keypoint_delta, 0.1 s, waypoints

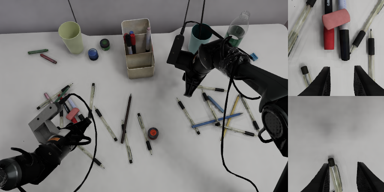R 145 770 395, -11 97 22, 33 -17 93, 25. L -199 769 214, 8 83 55, 75 -42 51, 24. Camera 838, 0 92 39, 100 0 0

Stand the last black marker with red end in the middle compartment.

R501502504511504478507506489 L509501503482498508469493506
